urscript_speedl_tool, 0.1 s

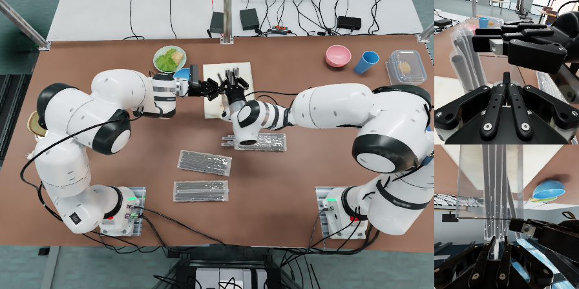R 35 812 601, -18 14 97, -98 1 -18, 27. L 9 861 557, 98 20 5, 8 -17 -98, 0. Camera 1051, -3 95 31, 100 3 0

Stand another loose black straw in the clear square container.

speedl(in_tool([0.006, 0.004, -0.112, 0.03, 0.11, 0.08]), a=5) # right
rq_move(179) # right
speedl(in_tool([0.028, 0.003, 0.000, 0.00, 0.02, 0.02]), a=5) # left
rq_move(254) # left
